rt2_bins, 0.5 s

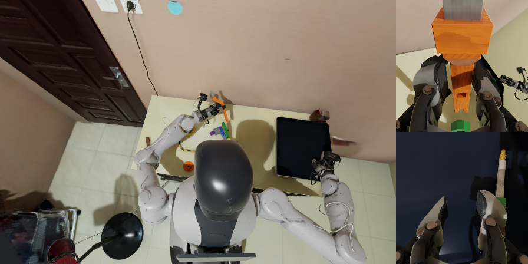R 237 -670 105, 72 -19 -66, -34 -93 -10, 35. L 556 -90 228, 43 -90 -1, -62 -30 73, 27. Camera 26 56 1227, 34 1 -94, -1 -100 -1

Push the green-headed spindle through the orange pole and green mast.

0 110 111 129 120 146 113 162 128 128 129 128 128 128 255
